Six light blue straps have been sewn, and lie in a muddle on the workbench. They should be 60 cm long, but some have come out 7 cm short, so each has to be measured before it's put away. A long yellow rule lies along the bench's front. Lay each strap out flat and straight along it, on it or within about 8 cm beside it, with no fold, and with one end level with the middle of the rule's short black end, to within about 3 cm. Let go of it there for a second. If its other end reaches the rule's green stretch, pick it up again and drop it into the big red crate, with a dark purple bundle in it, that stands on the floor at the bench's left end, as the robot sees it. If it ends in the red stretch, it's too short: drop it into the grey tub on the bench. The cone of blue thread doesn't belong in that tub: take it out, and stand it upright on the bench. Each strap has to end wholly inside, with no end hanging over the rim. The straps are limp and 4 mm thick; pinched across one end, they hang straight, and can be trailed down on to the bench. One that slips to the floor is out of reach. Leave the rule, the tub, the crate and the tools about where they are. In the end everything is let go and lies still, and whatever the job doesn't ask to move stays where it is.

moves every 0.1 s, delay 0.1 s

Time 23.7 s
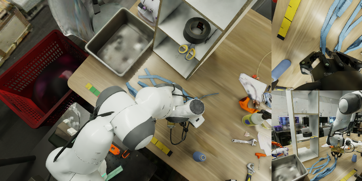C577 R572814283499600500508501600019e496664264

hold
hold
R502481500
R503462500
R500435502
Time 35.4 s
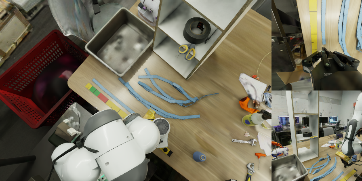C577 R536809261504600498565499576000e491644240

R499499498
R499500498
hold
hold
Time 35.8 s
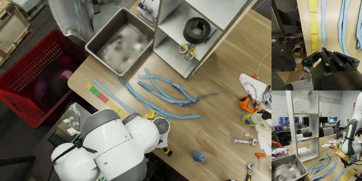C577 R536808260504600498565499576000e490644241

hold
hold
hold
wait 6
R500514507501496501532
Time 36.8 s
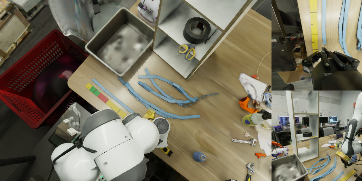C577 R536808260503600497566500576000e491644241

R499527514501491502532
R498539520502488503529
R498549522502486504521
R501548518503489503512
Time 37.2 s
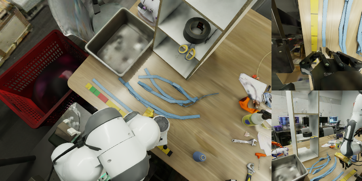C577 R534813264501600497560502580028e494648243

R503545513503492501500
R504538508503494500500
R504531506503495499500
R503524505503496499500
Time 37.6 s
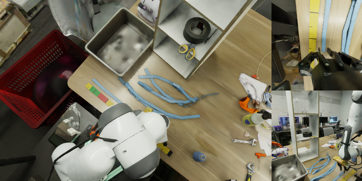C577 R534823266499600497556503583032e501655247

R503519505503497499500
R503516505503497499500
R502514505503497499500
R502514504503497499500
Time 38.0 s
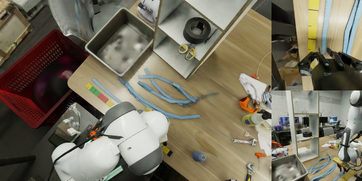C577 R534825266499600498556503583032e503658249

R501514504503497499500
R501513504502497499500
R501512504502497499500
R501511504502497499500
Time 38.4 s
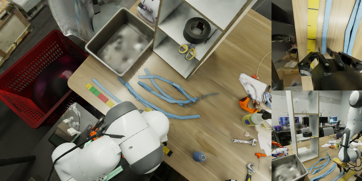C577 R534826266499600498556503583032e504659249

R501510504503497499500
R500509503503497499500
R500509503502497500500
R500507501
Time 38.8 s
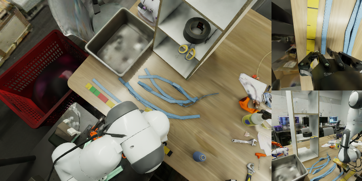C577 R534828267500600499554501584032e504660249

R500500500500500500500
hold
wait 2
R500500500500500500468
R500500500500500500468
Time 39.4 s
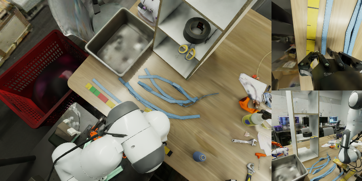C577 R535828267500600499554501584029e505660250

R499500499500500500471
R497501497499500501480
R497501497499500501481
R497501497499500501482
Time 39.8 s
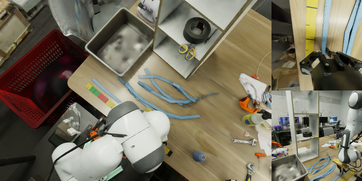C577 R535828268501600499554500584019e505660249

R505498490499501501482
R513494483500502501490
R522493476500503501490
R529493470500504501490
R533493471500504501490
R534494475500504500490
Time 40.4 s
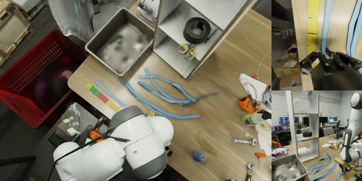C577 R541827259500600499558501582019e508660244

R533495479501503500490
R533496481501503500490
R532497481501503501490
R533499480501503501490
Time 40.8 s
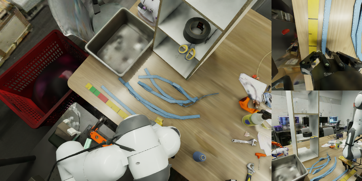C577 R549827251500600499561501579019e511661237

R532499481501503500490
R531500483501503500490
R524500489
R519499494
